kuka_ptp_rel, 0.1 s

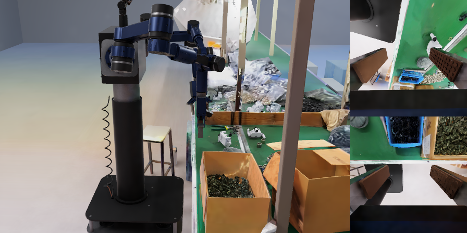R joints -5 21 -113 96 72 56, 344 -336 210, 0 0 -100, 0 -100 0, 75. L joints 2 64 -93 93 -54 -12, 352 38 170, 10 -30 -95, 94 33 0, 75. Torso joints 89. Base. Camera 303 -1893 860, -4 94 -34, 100 5 0

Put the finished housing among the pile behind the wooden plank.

SET_base({forward 5.0, left 0.3, turn_left 0.01})
